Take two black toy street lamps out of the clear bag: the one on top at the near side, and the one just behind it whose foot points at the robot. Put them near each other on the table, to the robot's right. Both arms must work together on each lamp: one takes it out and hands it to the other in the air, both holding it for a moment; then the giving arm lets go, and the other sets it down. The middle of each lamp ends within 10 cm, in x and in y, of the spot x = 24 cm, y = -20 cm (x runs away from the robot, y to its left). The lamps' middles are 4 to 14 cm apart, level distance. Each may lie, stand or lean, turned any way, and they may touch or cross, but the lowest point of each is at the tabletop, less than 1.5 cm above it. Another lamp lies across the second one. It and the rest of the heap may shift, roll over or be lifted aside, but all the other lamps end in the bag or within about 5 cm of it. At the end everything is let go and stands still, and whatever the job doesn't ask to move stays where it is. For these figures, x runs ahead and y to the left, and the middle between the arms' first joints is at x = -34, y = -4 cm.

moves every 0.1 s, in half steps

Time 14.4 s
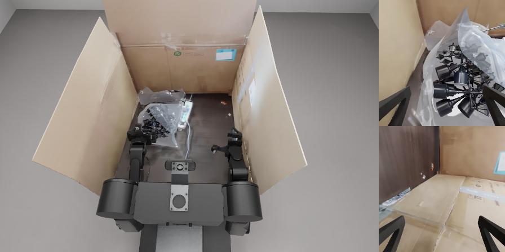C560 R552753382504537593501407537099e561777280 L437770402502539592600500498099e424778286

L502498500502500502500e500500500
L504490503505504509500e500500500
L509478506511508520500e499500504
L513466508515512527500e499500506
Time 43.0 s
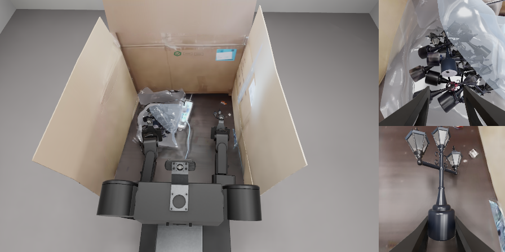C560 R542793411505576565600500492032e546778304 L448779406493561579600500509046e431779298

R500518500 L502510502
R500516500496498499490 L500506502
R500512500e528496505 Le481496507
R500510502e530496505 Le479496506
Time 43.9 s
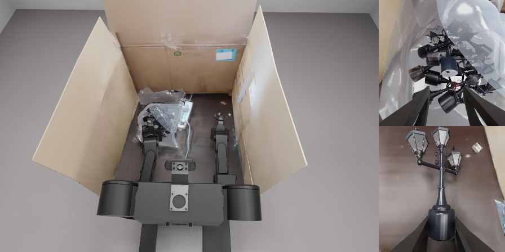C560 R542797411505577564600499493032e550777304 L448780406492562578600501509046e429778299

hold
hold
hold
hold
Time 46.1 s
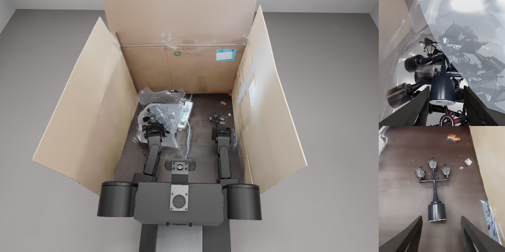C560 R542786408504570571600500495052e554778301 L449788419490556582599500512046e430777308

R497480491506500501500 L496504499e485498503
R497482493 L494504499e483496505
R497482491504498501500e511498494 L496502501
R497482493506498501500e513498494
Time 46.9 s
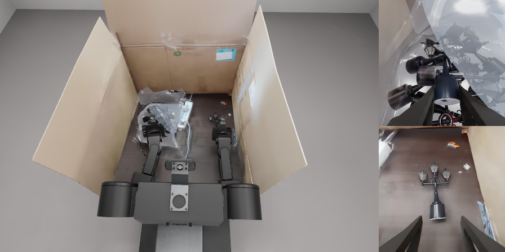C560 R542782407503567574600500496052e556777299 L448788419489555583599501512033e428777308

R497498495 L500504498498500500469
R496496497 L500504498
R498498498
hold
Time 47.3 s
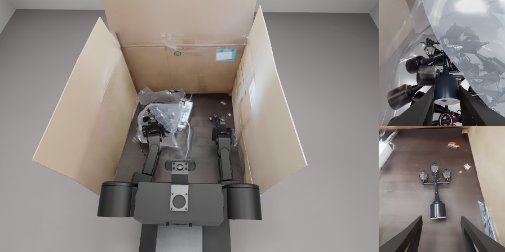C560 R542782406502567574600501496052e556777299 L448788419489555583599501513033e428777308

hold
hold
R496494499502500502480 L500494498504498501490
R496490499503500505480 L499488496506496499490
R492482501506500509489 L499472492512490500490
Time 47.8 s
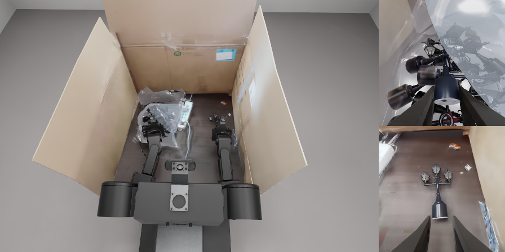C560 R541781406501566575600503497030e556778298 L447788419487554583599501515033e429777308

R490476500510500512500 L498456487518486501490
R488468500513498517500 L506456477520480500490
R488462500515498521500 L513452470525476498490
R492458501512500522500 L519472463519474495490e552508473
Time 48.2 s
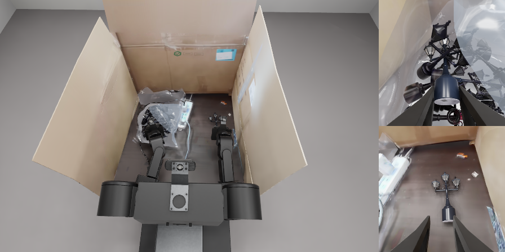C560 R539776406492560580599512500031e556778297 L444784416474546585596502529033e434778305

R488456500512500524500 L514490456514470492490e547506476
R482454501512500524500 L512492457512474488490
R480454500510498524500 L515494460511478482490
R482454501510498526500 L513486460513484472490
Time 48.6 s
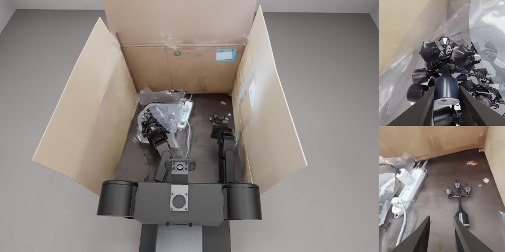C560 R535767406480551583595529505031e554778297 L446785408461542582588492546033e442779300

R486450501508498526500 L503472462518486467490e505502470
R483448503506498525500e489500516 L494458462520490465490e485502471
R482444507505498527500e490498521 L503450472524500470490
R480440509506496525500 L497446473526500468490
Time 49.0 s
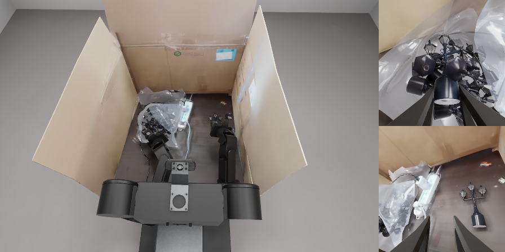C560 R531760405468546583589546509031e552778298 L449782403469543585582466547033e441779294

R482442507504498523500 L493448472526502466490
R483442505501498527500 L489448472526500466490e475500457
R481440507499498528500e484496536 L487448471524500468490e469498460
R486442508497500526500e493494539 L488444476527504472490
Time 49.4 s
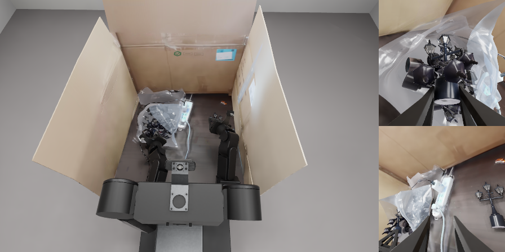C560 R528752405460542581580559509031e550778302 L450779399481539590573444540033e438780288

R482442507498496522500 L491446472528504468490
R479444504496496522500 L483452469524500468490
R479446504493498525500 L481452472522500469490e484494454
R477448506495498526500e505488541 L483448479522500467490e480494466
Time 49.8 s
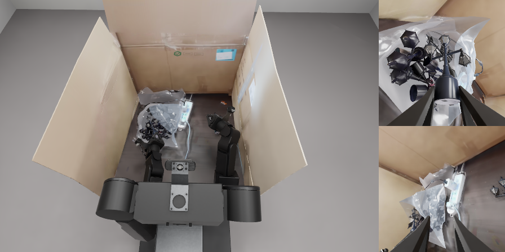C560 R523743405450539577567574506031e548776310 L452773395497528596556421525033e437779278

R484454507496500522500e524486539 L484446485523502472490
R493468503 L479448492520502469490
R495472503501500504500 L482452499514502468490
R493482503 L483448505513502470490e491500505
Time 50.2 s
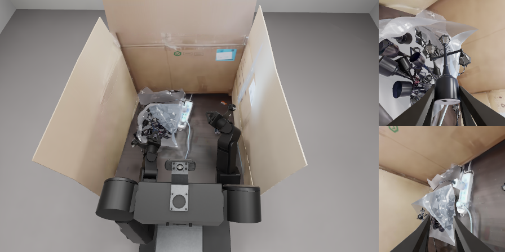C560 R522739405447538576563578505031e551775314 L452769394507521598540410516033e435778275

R495488503e532492512 L486448510513502474490e486500510
R497490504e541490511 L486448512513502482490
R504492503501498494500 L482450511514498490490
R505490507 L484452509512496490490
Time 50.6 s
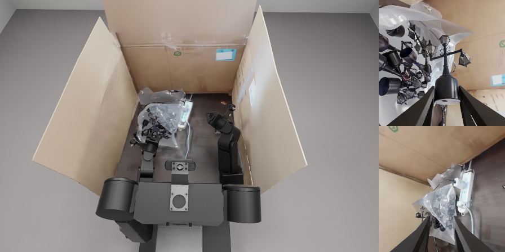C560 R522738405447538576562578504031e556774315 L453766395514517598525404513032e433778276

R499488506 L488456508511498486490e486500512
R501496504 L488450512513500484490e483500515
Re520496503 L486454510513500494490
Re522494504 L490458508511498494490
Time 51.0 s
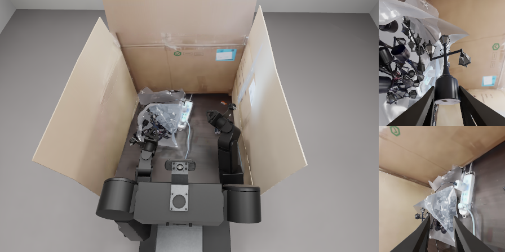C560 R522737405447537577561579504031e556773316 L453764397517513598517402510032e431778277

R496498497 L489462506510498492490
L489464506509498494490e492500511
L487468506507496497490e492500509
L489472504506496501490
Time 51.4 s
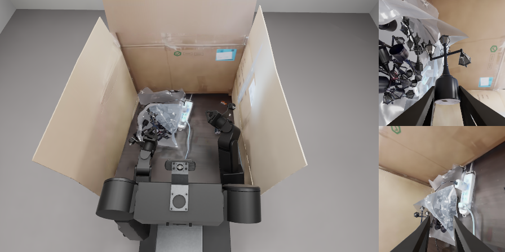C560 R522737405447537576562578505031e558773316 L452763397518512598513401510032e430778278

L493468503508496501490
L493468503508496499490
L495468503508498499490
L496472501508498499490
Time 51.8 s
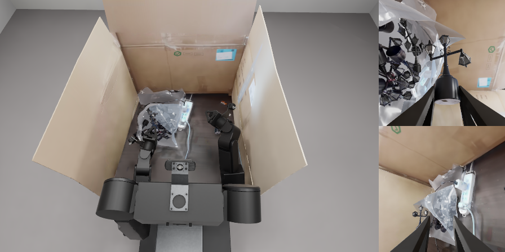C560 R522737405447537576562578505031e558773316 L452761397518510598513401508032e430778279

L496480499
L496494499
L496498499
hold
hold
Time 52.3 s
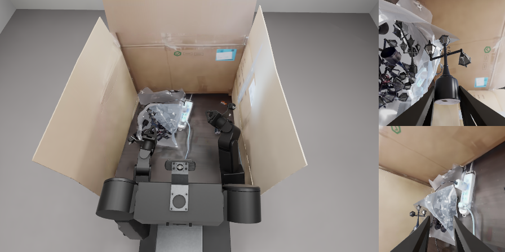C560 R522737405447537576562578505031e558773316 L452759397518509598513401506032e430778279

hold
hold
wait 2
L512496500502504500490
L522490500504508501490
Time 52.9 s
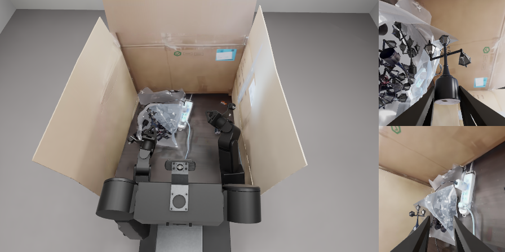C560 R522737405447537576562578505031e558773316 L452759397518508598513401505032e430778279

L549482501506516499490
L575474503511524498490
L556478504509518497490
L556486506507518497490e485500526
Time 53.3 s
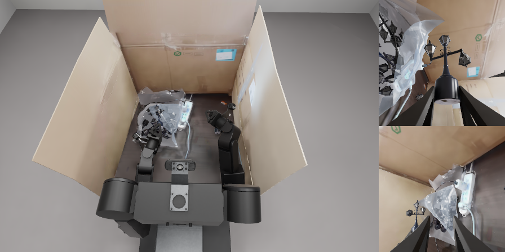C560 R522737405447537576562578505031e558773316 L461753397528501596512401497032e430779282

L568486506509524497490e485500530
L578488508509528497490
L573496511507526497490
L579500510506528499490
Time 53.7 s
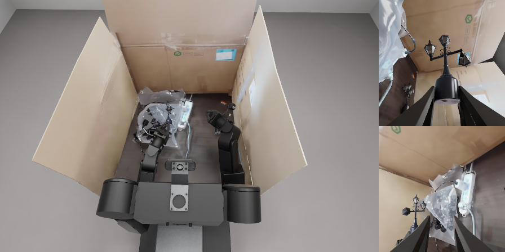C560 R522737405447537576562578505031e558773316 L472748398541493591508401488032e429779286

L577502512506526499490
L576502516509526497490
L580508516507526497490
L576512516504524499490
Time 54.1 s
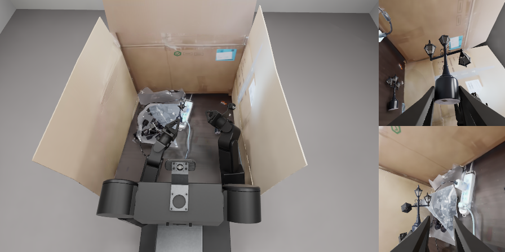C560 R522737405447537576562579505031e558773316 L487745400556484581504403477032e430779295

L578510516504526499490e498496557
L580510516507526497490e502494559
L576512518506526501490
L548522515500516502490
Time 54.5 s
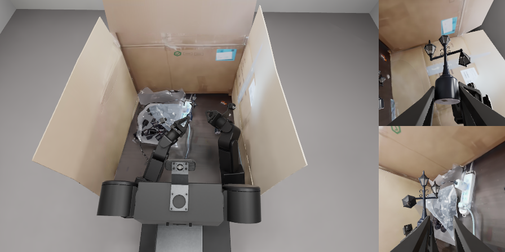C560 R522737405447537576562579505031e558773316 L498743403567477571499404470032e430778304

L541522511500512500490
L541518509500514500490
L545516512498514500490
L541508509500512498490
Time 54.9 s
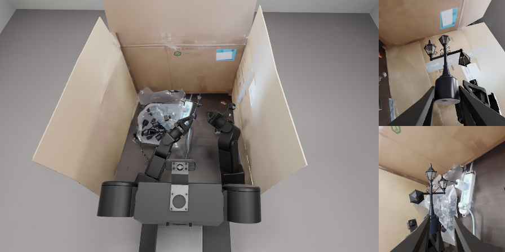C560 R522737405447537576562579505031e558773316 L504744405572475565497406467032e431777309

L538510505498510498490e499492530
L532514504498508500490e493492527
L526514503500508502490
L517518507500508502490
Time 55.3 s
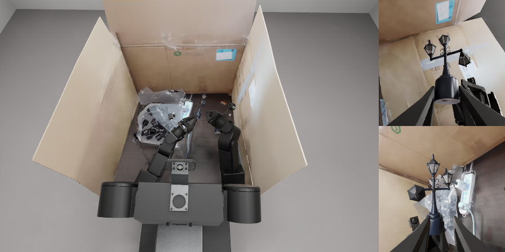C560 R522737405447537576562579505031e558773316 L509743405574472561493406466032e432776313

L519522507497508504490
L521520508497508504490
L515516505
L512516502
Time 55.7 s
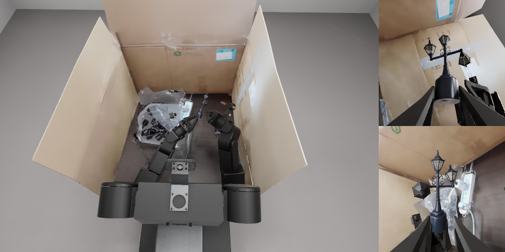C560 R522737405447537576562579505031e558773316 L510744406575472559493406465032e432775315

L510516500
L510514500
L510514500
L510514500
L506510501
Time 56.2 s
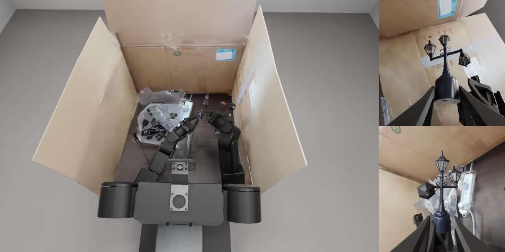C560 R522737405447537576562579505031e558773316 L511745406576473559493406467032e432775315

L502504502
hold
hold
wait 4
R495504505500498500491
